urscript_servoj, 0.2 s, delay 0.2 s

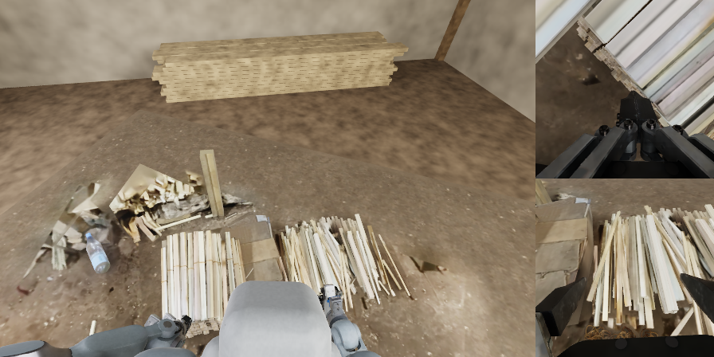R joints -90 65 23 115 22 -26 9, 433 -222 247, 82 11 -56, 14 -99 2, 101. L joints 33 3 56 -131 -150 -29 -26, 265 326 245, 39 -3 -92, 82 -45 36, 0. Camera -99 8 1463, 70 1 -71, 1 -100 0
servoj([-1.5643, 1.1405, 0.3936, 2.0104, 0.3754, -0.4617, 0.1500]) # right
rq_move(0) # right
servoj([0.5781, 0.0494, 0.9725, -2.2871, -2.6213, -0.5093, -0.4566]) # left
rq_move(255) # left

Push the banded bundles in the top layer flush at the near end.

servoj([0.6685, 0.1322, 1.0582, -2.3408, -2.4995, -0.5941, -0.4857]) # left
